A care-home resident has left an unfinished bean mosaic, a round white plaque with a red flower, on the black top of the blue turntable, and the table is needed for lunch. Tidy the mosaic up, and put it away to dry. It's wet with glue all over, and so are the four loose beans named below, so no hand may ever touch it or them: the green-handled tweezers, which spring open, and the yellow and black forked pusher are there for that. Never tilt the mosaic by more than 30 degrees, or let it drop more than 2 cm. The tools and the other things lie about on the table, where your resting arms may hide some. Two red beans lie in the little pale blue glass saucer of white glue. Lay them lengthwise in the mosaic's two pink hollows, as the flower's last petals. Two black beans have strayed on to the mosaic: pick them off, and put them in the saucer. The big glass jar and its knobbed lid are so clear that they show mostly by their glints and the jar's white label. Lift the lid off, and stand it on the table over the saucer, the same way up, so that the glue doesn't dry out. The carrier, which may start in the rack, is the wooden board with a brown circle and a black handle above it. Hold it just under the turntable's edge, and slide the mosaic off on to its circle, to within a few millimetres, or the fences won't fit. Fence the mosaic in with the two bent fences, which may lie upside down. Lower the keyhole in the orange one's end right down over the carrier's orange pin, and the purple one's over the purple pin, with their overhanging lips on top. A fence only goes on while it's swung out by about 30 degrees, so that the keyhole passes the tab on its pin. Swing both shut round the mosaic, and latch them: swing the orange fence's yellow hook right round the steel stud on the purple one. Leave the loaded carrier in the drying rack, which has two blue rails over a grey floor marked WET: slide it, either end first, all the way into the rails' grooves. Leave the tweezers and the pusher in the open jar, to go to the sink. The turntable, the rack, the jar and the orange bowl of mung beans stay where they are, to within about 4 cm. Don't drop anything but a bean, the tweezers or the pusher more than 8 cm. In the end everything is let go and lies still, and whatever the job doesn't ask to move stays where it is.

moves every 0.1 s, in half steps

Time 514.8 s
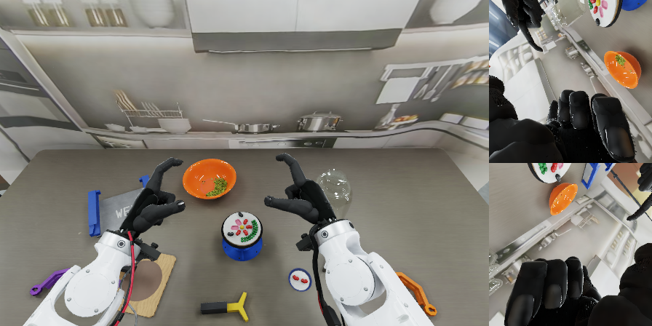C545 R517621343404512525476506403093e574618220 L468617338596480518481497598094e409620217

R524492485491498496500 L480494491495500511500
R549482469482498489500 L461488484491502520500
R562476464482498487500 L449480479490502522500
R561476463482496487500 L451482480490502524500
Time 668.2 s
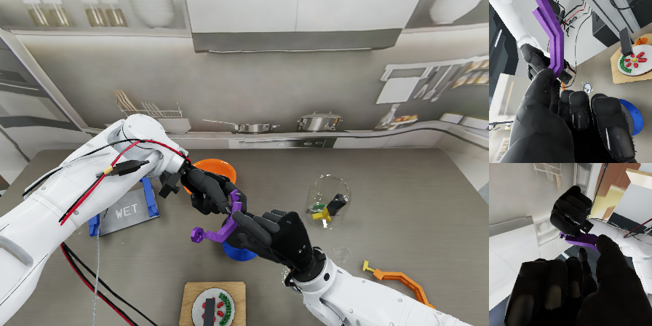C545 R497614315404517522507592461028e589600249 L495612325564477427552583520007e415588279

R485502502e485522486
R491500504
R487502503
R487500501
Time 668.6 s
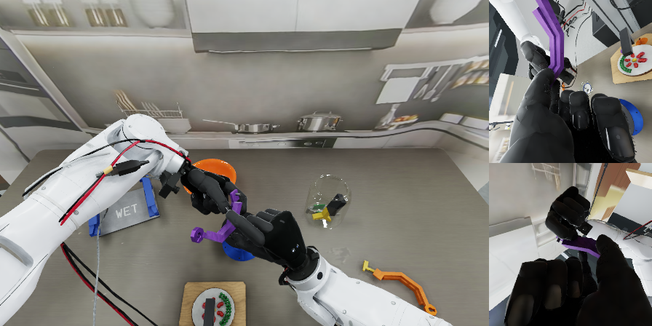C545 R495614316404516522507592461028e587603248 L495612325564477427552583520007e415588279

R488498497500500500487
R489494493500500500487e495512486
R486492488501500502495e494514482
R493496494500502502491
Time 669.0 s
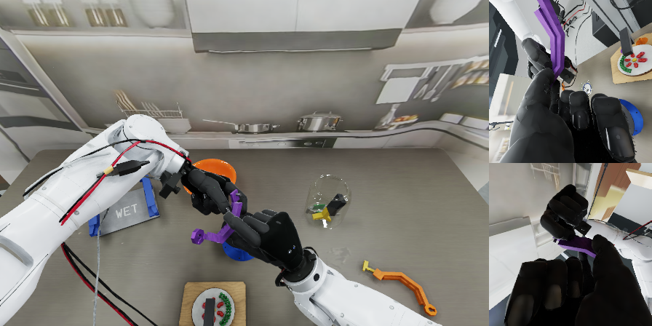C545 R493614315404516522506592461014e586604246 L495612325564477427552583520007e415588279

R495496497500500500490
hold
hold
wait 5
L490504498500500500528
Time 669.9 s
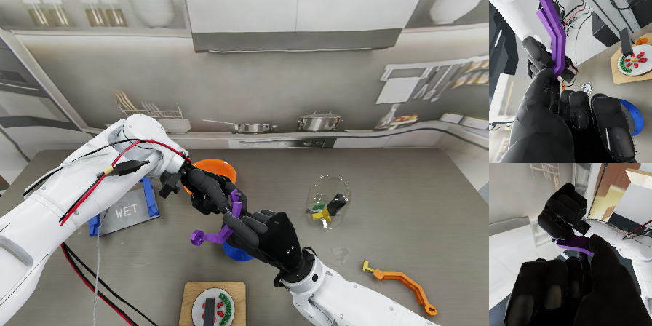C545 R493613315404516522507592461011e586605246 L495612325564477427552583520010e415588279

L481508495500500500528
L484508496500500500517
L499504496
L495502513
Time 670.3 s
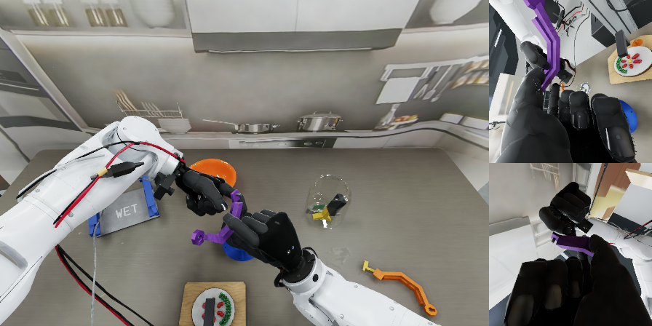C545 R493614315404517522507592461011e586605246 L492613325564477427552583520030e413588278

L487506526
L484508531
L492506517e503478513
L495506513e501478513
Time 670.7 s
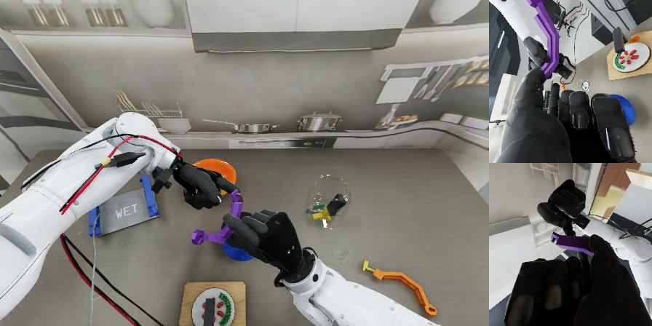C545 R493614315404517522507592461011e586605246 L490613329564476427553582520030e416585281

L490512514
L492508515
L495504513
L495504513
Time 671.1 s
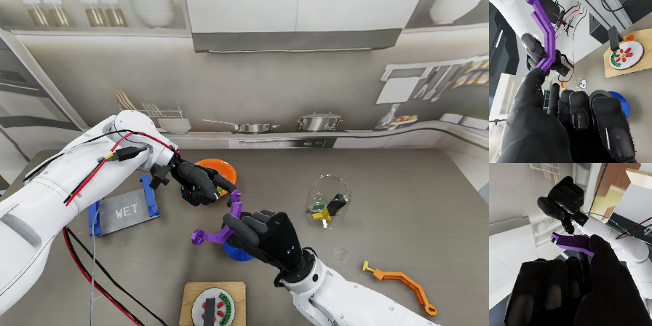C545 R493613315404516522507592461011e586605246 L488614332564477427553583520030e419582283

L495506511
L495506511
L499506506e504486507
L500504502e497490503
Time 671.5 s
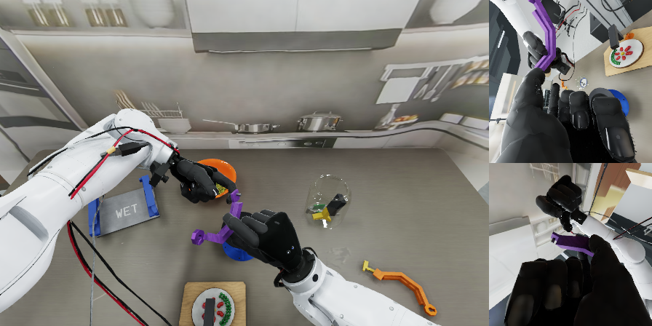C545 R493613315404516522507592461011e586605246 L488614334564476427553582520030e421580285

L498508500
L498506500
hold
hold
hold
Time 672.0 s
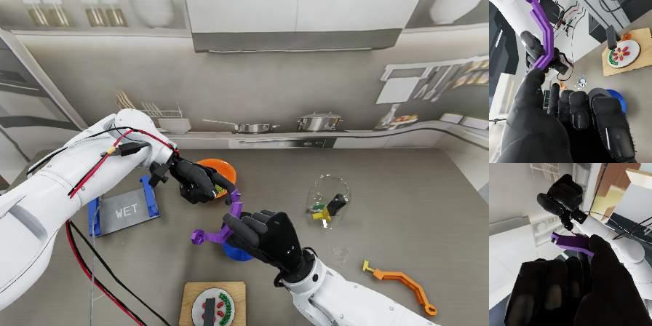C545 R493613315404516522507592461010e587604246 L487615334564477427552583520030e421580285

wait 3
R510522486495498486500
R519544474490494473500
R527554465488494466500
R526554463486494464500
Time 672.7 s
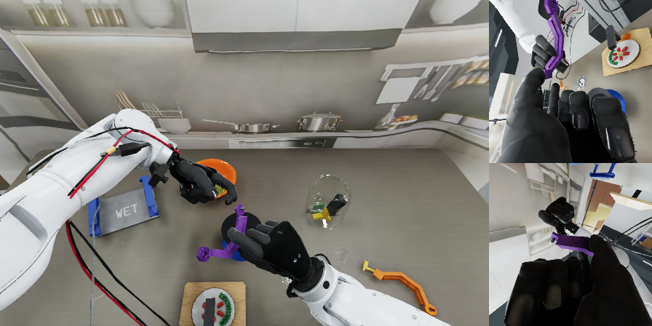C545 R496622311408536518525586455010e593599243 L487615334564477427552583520030e421580285

R526552463486492464500
R525552465488492466500
R525552467488492466500 L494516490509504504500
R525554467488494466500 L489532479519510507500e467496492
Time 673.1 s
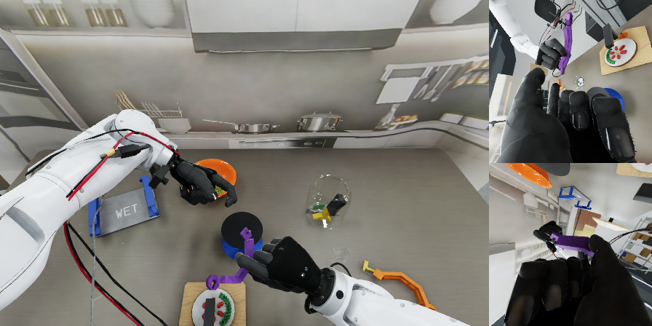C545 R501633304420559509547573450010e601592240 L487617333563482425551583523030e418580284

R521546474489494470500 L496534456520514509500e447498483
R516542477490494473500 L505534439521514514500
R513536481491496477500 L512528435520514509500
R511536480491496477500 L514526433519516507500
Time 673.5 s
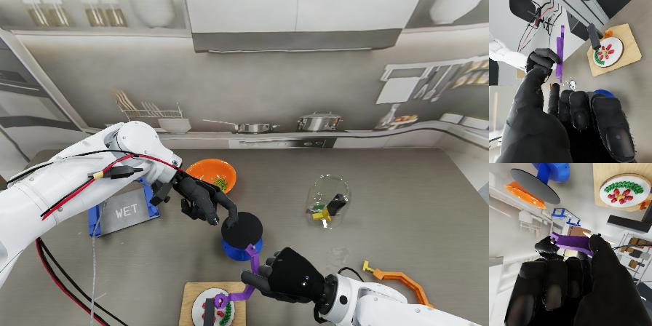C545 R504642300432573502561559447010e604588238 L488624322557498418548582531030e408581280

R511540482492494475500 L517528432520516509500
R510536484493494478500 L514526435518514509500
R510540486491496477500e504498493 L514526435518512509500
R510544486491496477500e501502494 L514528433520512509500
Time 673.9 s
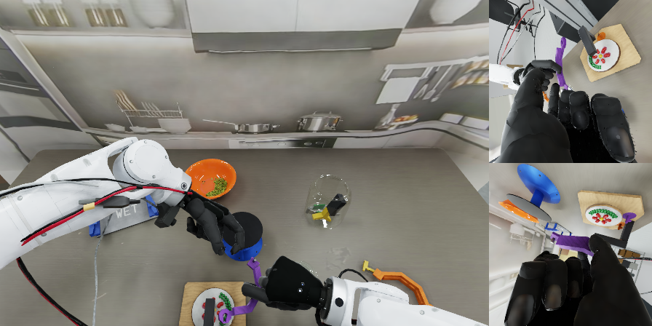C545 R506650297445584496572544446010e605587238 L491629310549515414545580539030e401581276

R509538488491496479500 L514524435518514509500
R507540487491496477500 L514524435518514509500
R505542489492494475500 L514526433520514509500
R503540488493494478500 L514526433518514509500
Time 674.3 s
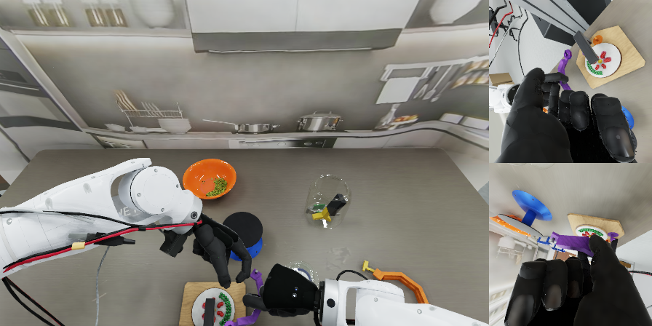C545 R508658295460591489579528446010e605587239 L494635298539531413544577547030e398582273

R500540490493496480500 L514526435518514509500
R500544490491496477500 L514528433520514509500
R498540491493496480500 L514524435519514507500
R499520496497498489500 L508512461509508504500
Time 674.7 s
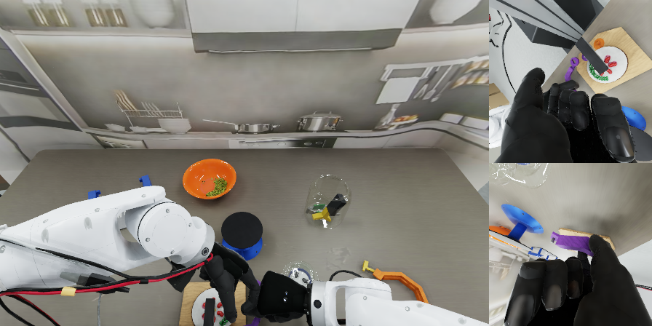C545 R508666294473595484584514447010e603588241 L497640286530545416544572553030e396582272

R499506498 L504502484
hold
hold
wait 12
L488488474506504501500
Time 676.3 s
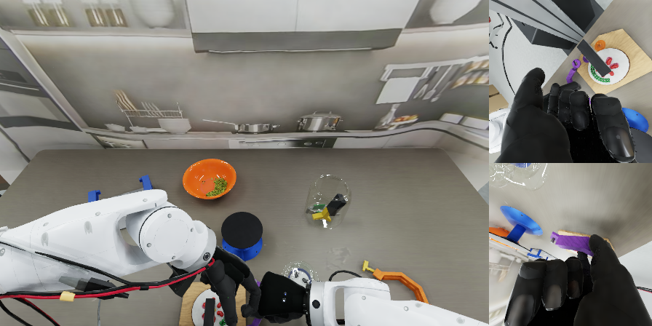C545 R508667293474595483584513447010e603588241 L497640284528546416544572554030e396582271

L473478450514508503500
R504502501 L468478447515508506500
R506504501 L493496447515508508500
R506504501 L515514440515510508500
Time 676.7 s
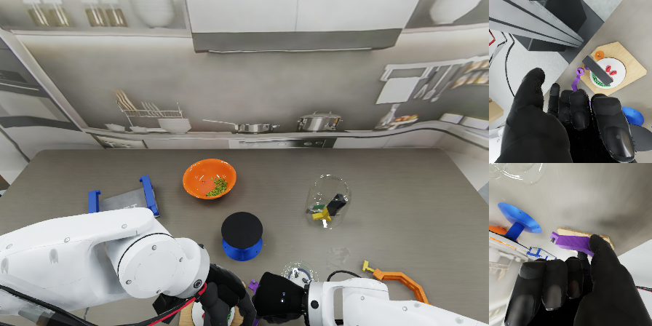C545 R507666293474595483584514447010e603589242 L494638274522555420544568559030e392579269

R506504501 L524518436513512505500
R493504502497498495500 L527526441515510508500
R481506503496498493500 L530532446515510508500
R472502505497496495500 L527532447513510505500
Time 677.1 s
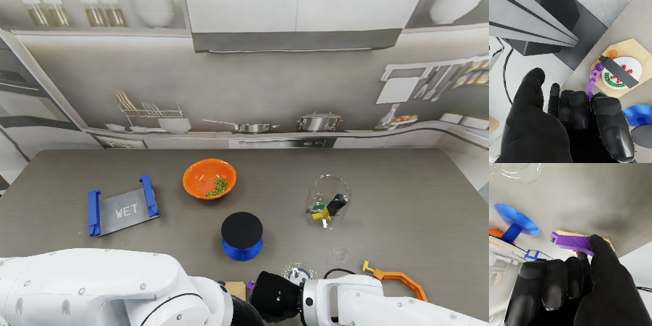C545 R506667294477596481585510448010e602589243 L501643263514565425545563563030e399582273

R483500502 L514522468507506504500
R493500502 L507524479505504503500
L504532493509504504500
L502534490507504506500
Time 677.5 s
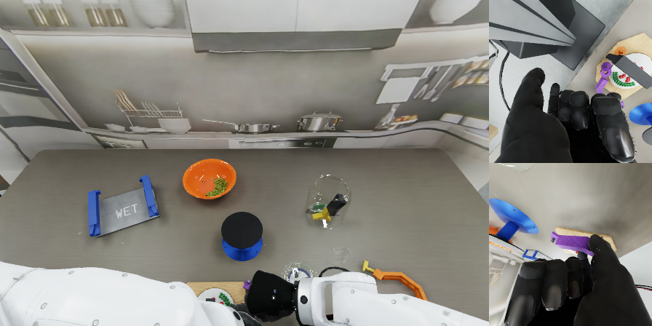C545 R504667294478596481585509449010e601590244 L503647259509569428547561564030e403585275

L501528494507502506500e515518498
L503522497505502503500e510518494
L501520496
L500518500503500503500
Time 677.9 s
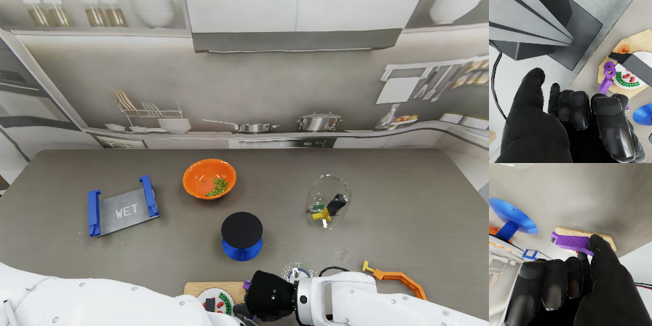C545 R504667294478596480585509449010e601590244 L504651257507571430547559565030e406587275

L500518500505502503500
L500518498
L498516501503500503500
L497510503
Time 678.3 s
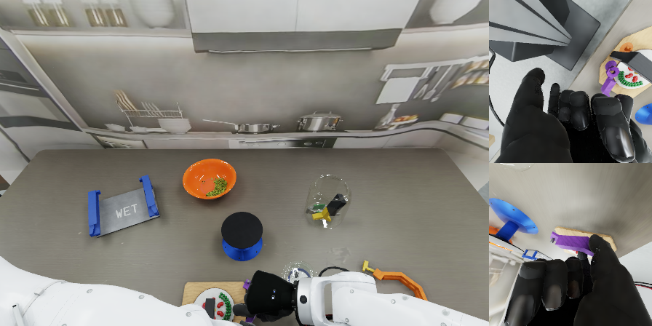C545 R504667294478596480585509449010e601590244 L505653256505573432548558566030e408588275

L497506503
L495504505
L495504505
L495504505
L497504503
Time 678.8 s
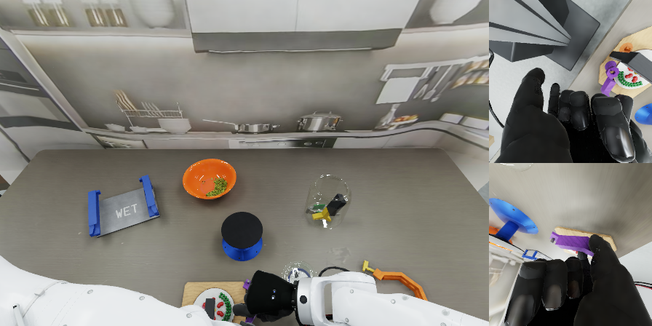C545 R504667294478596480585509449010e601590244 L505654257505573432547558566030e408588275

L498502501
hold
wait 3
R496502501499500498500
R491506502501500496500
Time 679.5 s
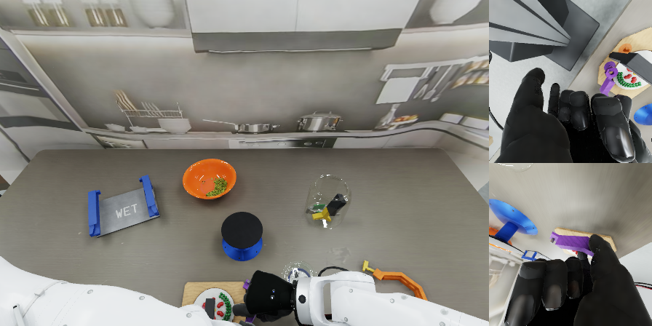C545 R504668294479596480585508449010e600591245 L504654257505573432547558566030e408588275

R489506503
R489506503501500496500
R495504503
R496498501
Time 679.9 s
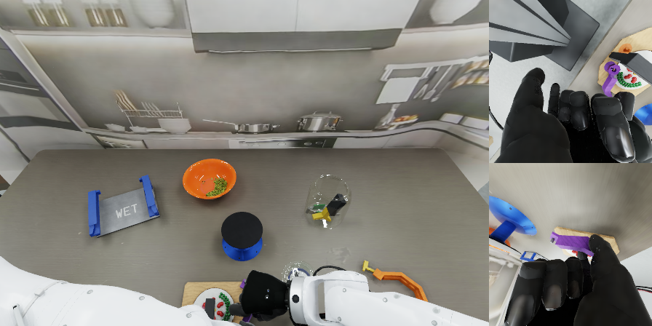C545 R502669295481596481586506449010e599592246 L504654257505573432547558566030e408588275

R498498501
R498498500
R500500500
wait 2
R500502500
R500504500
R500510500
R498516500
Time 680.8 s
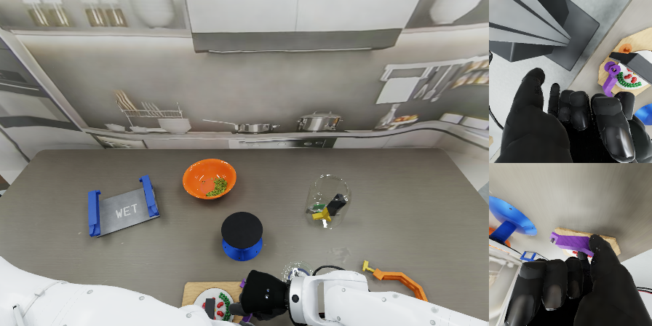C545 R502669295481596481586507449010e599592246 L504654257505573432547558566030e408588275

R499520498
R499518498500498500500
R500514498
R500514500
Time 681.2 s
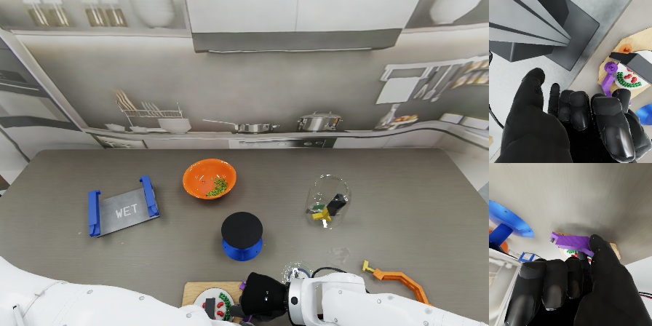C545 R502673295481596481586507450010e597593246 L504654257505573432547558566030e408588275

R498516500498498500500
R498514500
R500508500
hold
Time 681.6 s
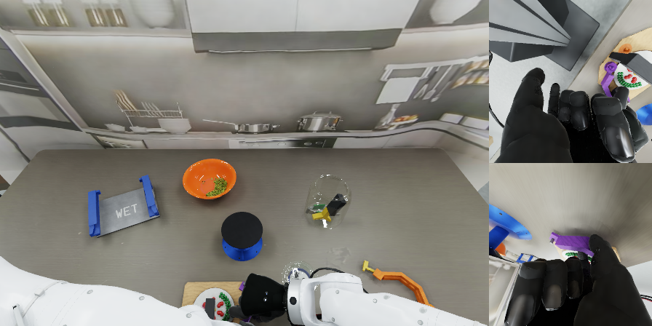C545 R502674295482596480586506450010e596594247 L504654257505573432547558566030e408588275

hold
hold
R503502495499510496500
R509504488498520491500
R509500488498514493511
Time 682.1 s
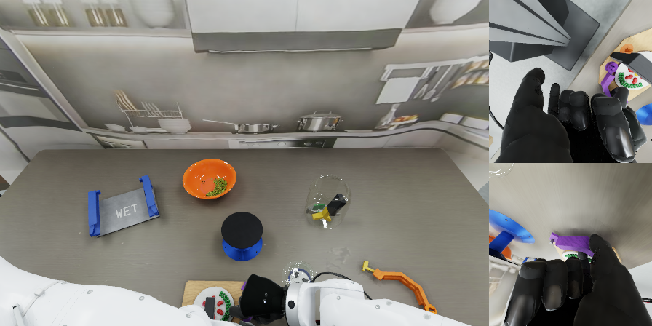C545 R502675295483597481583503444010e597594245 L504654257505573432547558566030e408588275

R508496492497504497511
R506490499498500500506
R501482502
R494486507
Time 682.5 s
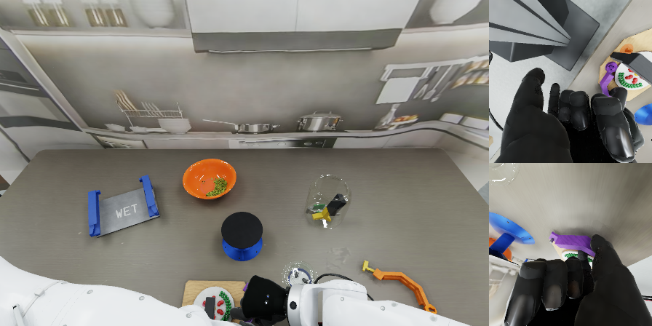C545 R503673294484597480582502443015e598593245 L504654257505573432547558566030e408588275

R490492508
R487496509
R487496511
R491480510
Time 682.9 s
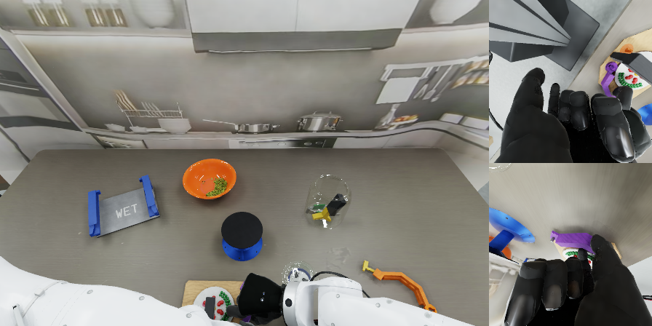C545 R501673295484597480582502443015e598593245 L504654257505573432547558566030e408588275

R497464505
R509444498
R520432493
R543444500502508499500
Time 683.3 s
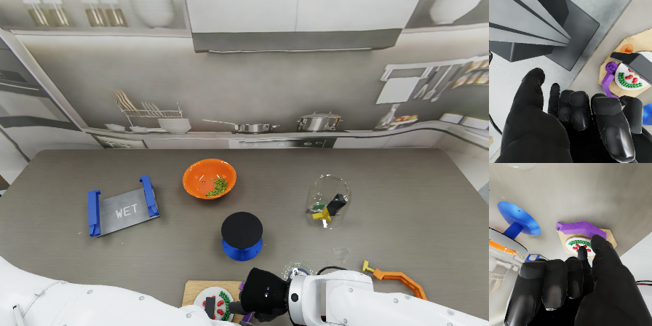C545 R504663294484597480582502442015e602588243 L504654257505573432547558566030e408588275

R562460509505514497500
R566474510503516497500
R565486512501516496500
R566494516501518496500
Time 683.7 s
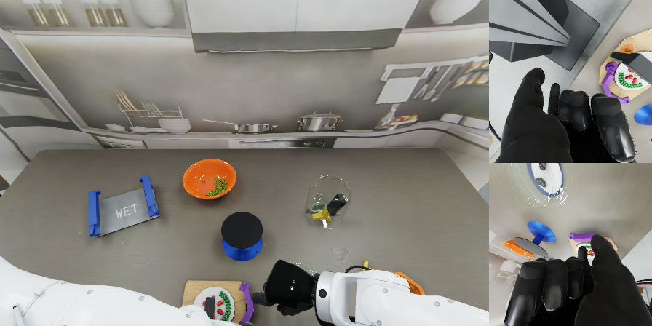C545 R517658297485597483575500433015e609581237 L504654257505573432547558566030e408588275

R571498520503520495500
R549498512503514497500
R549498510501514496500
R558498514501518496500
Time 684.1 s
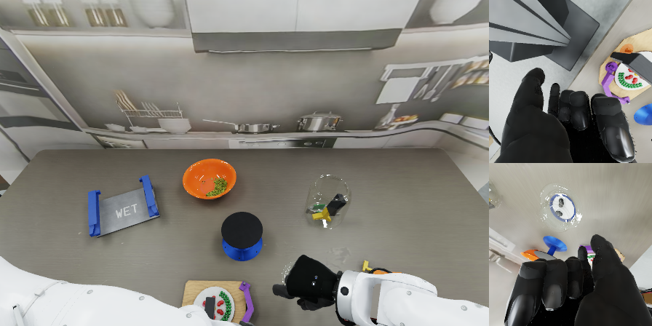C545 R529658300486598487566499425015e612576233 L504654257505573432547558566030e408588275

R573498520503520495500
R550498512501514496500
R552500513501516496500
R562500517503518497500
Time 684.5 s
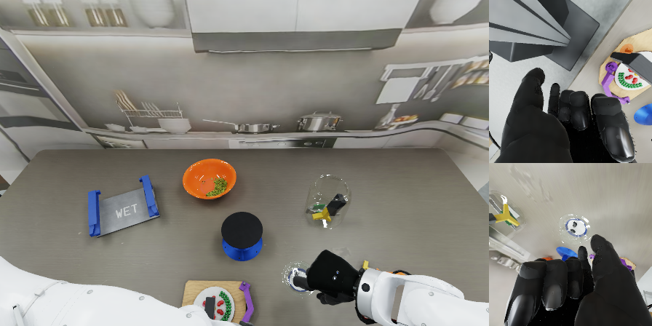C545 R540658303487599489557499418015e614572230 L504654257505573432547558566030e408588275

R575500521501520494500
R554500515501514496500
R552500515503514497500
R562500515501518496500
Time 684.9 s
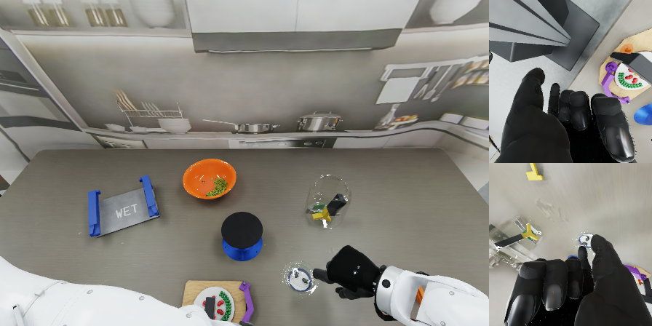C545 R552658306488599492547498412015e615568227 L504654257505573432547558566030e408588275

R576500519502522492500
R554498515503516495500
R552502513501516496500
R562506517501518496500
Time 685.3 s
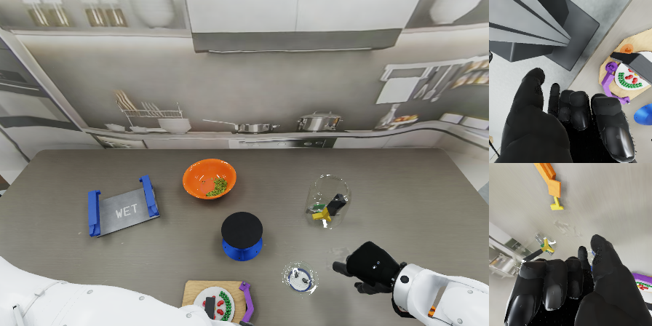C545 R563659309491599494535498407015e616566225 L504654257505573432547558566030e408588275

R575506521502522492500
R552504513501516494500
R550508512503516497516
R562512517503520497516
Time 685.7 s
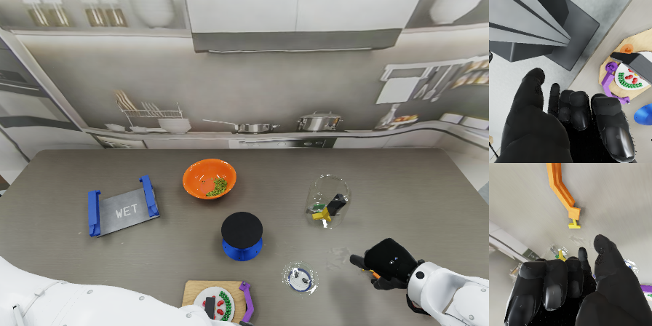C545 R575660313493600497523498403026e616565224 L504654257505573432547558566030e408588275

R570516517501522494508
R549510512501516494500
R536510511501514496500
R534512511501514496500
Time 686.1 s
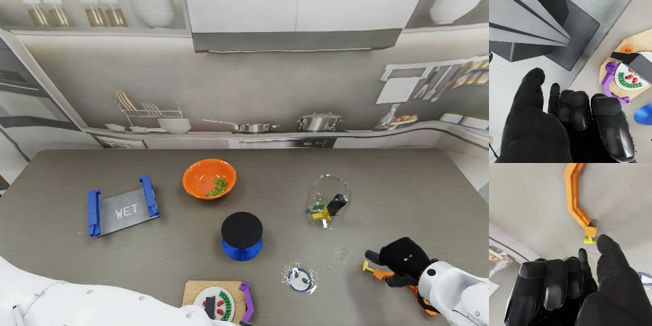C545 R585663315497600498511499401030e616565225 L504654257505573432547558566030e408588275

R534512511501512496500
R525510506500510498500
R521506505500508498500
R516506504500506498500
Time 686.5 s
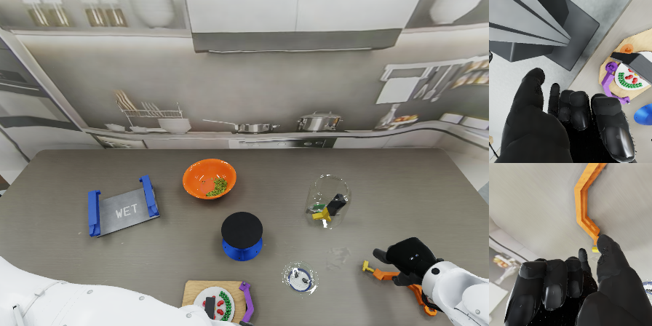C545 R591664316499600499505499400030e616567225 L504654257505573432547558566030e408588275

R515504506502506499500
R513504505500506500500
R513504505500506500500
R513504505
